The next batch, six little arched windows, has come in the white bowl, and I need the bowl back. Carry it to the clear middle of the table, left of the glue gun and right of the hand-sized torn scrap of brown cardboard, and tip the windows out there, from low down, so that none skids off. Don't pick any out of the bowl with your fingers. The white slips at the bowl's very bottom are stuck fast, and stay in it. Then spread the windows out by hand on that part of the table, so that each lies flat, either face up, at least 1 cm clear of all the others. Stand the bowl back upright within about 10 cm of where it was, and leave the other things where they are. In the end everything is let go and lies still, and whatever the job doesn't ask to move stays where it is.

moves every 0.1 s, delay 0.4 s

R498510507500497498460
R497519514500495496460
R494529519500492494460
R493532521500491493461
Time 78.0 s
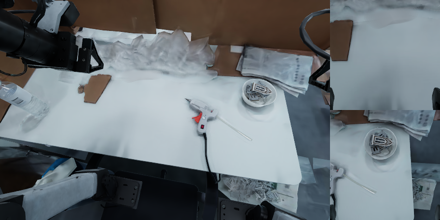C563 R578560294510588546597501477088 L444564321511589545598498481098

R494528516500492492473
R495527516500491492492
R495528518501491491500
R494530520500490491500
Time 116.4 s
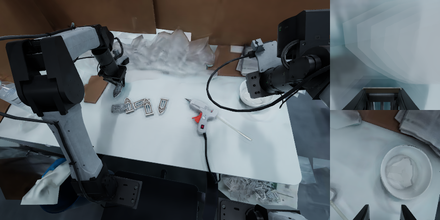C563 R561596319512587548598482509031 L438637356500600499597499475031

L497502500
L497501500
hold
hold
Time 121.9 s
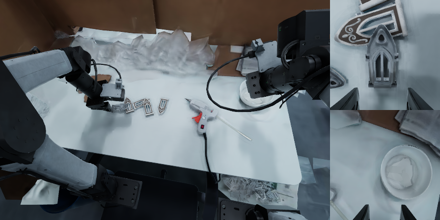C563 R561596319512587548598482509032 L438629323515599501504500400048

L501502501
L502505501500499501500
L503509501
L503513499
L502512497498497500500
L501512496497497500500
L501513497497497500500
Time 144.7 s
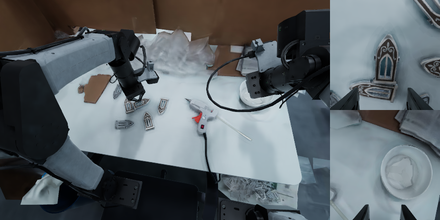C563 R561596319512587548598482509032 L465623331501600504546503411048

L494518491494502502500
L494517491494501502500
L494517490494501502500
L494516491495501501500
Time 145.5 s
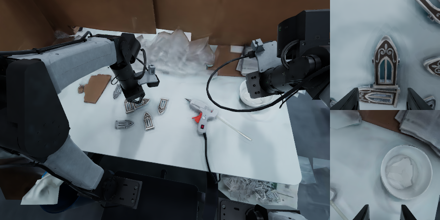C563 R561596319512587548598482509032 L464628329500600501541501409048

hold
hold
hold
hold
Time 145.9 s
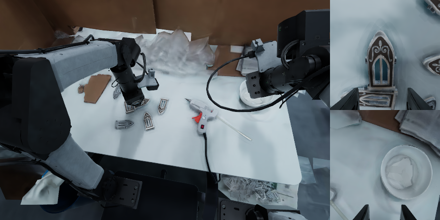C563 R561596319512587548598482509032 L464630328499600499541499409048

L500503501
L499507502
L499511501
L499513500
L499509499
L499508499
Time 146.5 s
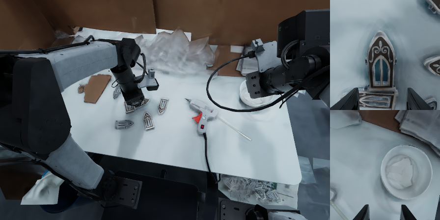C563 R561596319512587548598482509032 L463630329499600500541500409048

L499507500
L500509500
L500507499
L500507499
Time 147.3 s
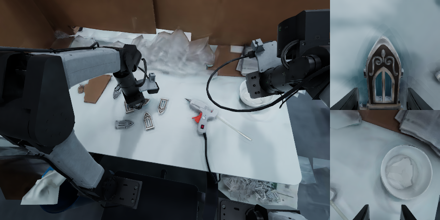C563 R561596319512587548598482509032 L463636329499600499541500409048

hold
hold
L500501500499500500473
L500501500499500500473
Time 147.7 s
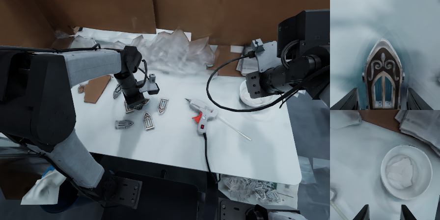C563 R561596319512587548598482509032 L463637329499600499541499409048

L500500500500500500487
L500500500500500500491
L500500500500500500491
L500500500500500500491
hold
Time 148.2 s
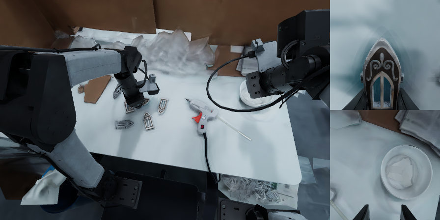C563 R561596319512587548598482509032 L463638329499600499541499409031

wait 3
L501494503
L502488506
L505483513
L507479520
L511480527503500499490
L513485528
L513489523
L511496516
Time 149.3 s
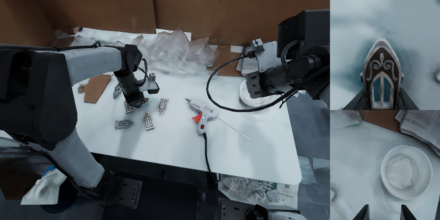C563 R561596319512587548598482509032 L464635331499600497541498409031

L510500512
L511502511
L511500510
L510498509503499499490
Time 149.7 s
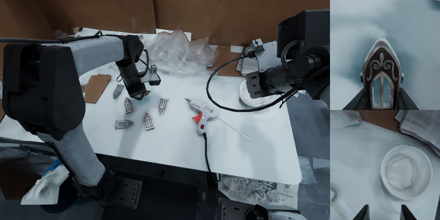C563 R561596319512587548598482509032 L465634337499600497541498409031

L509498508504499499490
L508500506504500499490
L507502503
L506504499
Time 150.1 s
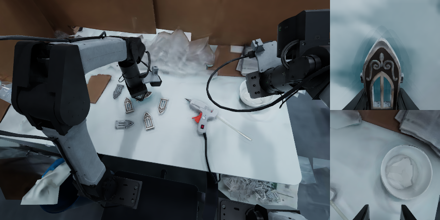C563 R561596319512587548598482509032 L465636337498600495541496409031

L506503497
L506501497
L506500498
L506500498
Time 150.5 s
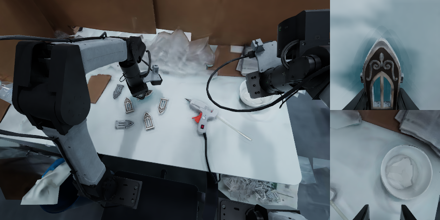C563 R561596319512587548598482509032 L466637339499600498541499409031

L506500498
L506500498
L504500499
L502499499
hold
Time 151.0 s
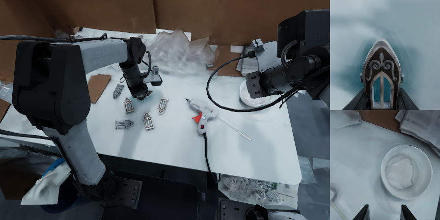C563 R561596319512587548598482509032 L466637338499600498541499409031

hold
L501499500500499500524
L501499500500500500524
L500499500500500500515
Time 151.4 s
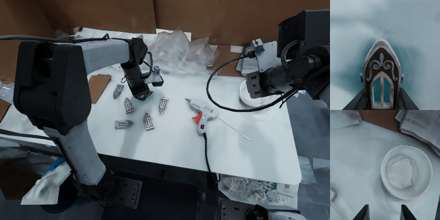C563 R561596319512587548598482509032 L467638338499600498541499409031

hold
hold
hold
L500493503
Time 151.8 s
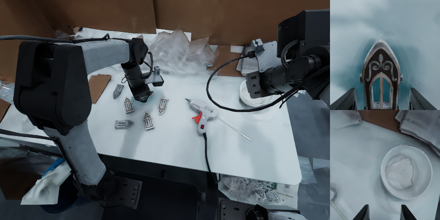C563 R561596319512587548598482509032 L467638338499600498541499409053

L501487506
L501480507502498499500
L501474508505496497500
L498465501506493495500
L496453497508490493500
L494442490510486490500
L490442482509482489500
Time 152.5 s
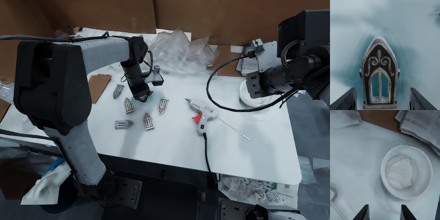C563 R561596319512587548598482509032 L467636337498600496542497409053

L489443477508480488500
L489444476508479487500
L490446478507480487500
L491449478507481487500
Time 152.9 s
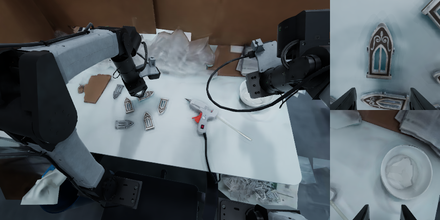C563 R561596319512587548598482509032 L464618334505600507554503416053

L494457482506484488500
L496462486506486489500
L498474492504491492500
L500483498503494494500
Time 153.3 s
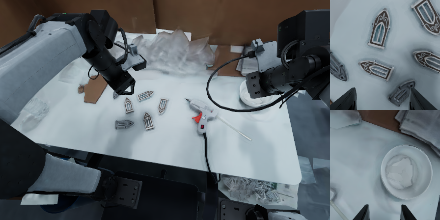C563 R561596319512587548598482509032 L460602327512598515568503427053

L501488501502497496500
L501489502502498497500
L501489503503498497500
L501489503503499497500
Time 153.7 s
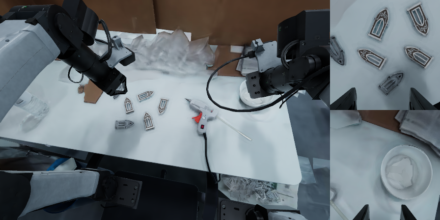C563 R561596319512587548598482509032 L458595323516597519575500434053

L501490503503499497500
L501492502502500498500
L501494501
L500497500
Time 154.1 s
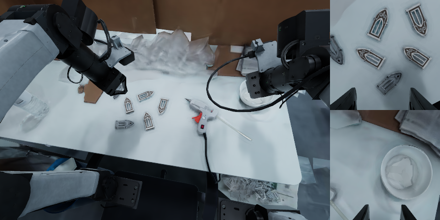C563 R561596319512587548598482509032 L458595323517597519576499435053

hold
hold
hold
hold
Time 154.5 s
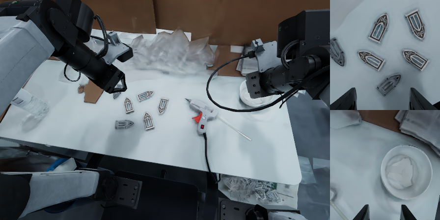C563 R561596319512587548598482509032 L458592324519596521576499435053

hold
hold
hold
hold
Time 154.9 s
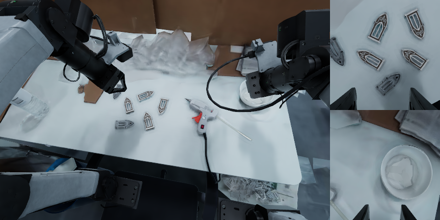C563 R561596319512587548598482509032 L458592324519596521576499436053

hold
hold
hold
hold
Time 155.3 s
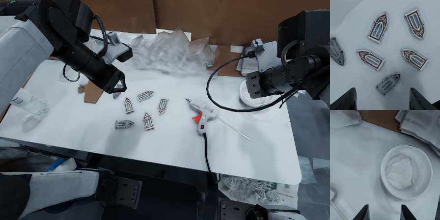C563 R561596319512587548598482509032 L458592324519596521576499436053

hold
hold
hold
hold
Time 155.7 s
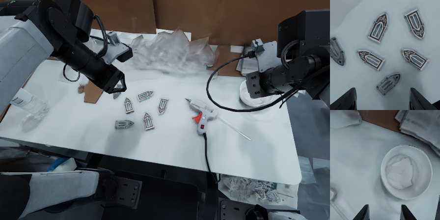C563 R561596319512587548598482509032 L458592324519596521576499435053

done
